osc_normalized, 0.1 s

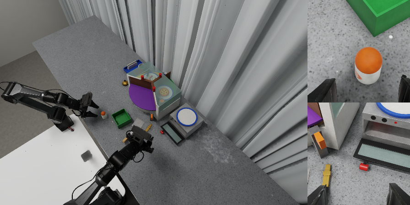R 307 -228 206, 77 24 -59, 30 -95 0, 49. L 196 151 74, 54 -43 -72, -63 -78 -1, 56. Camera 111 -516 1065, 34 41 -84, 77 -64 0

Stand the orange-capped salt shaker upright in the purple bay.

[0.000, 0.000, 0.000, 0.000, 0.000, 0.000, -0.01, 0.001, -0.009, -0.007, -0.006, -0.006, -0.004, -0.12]
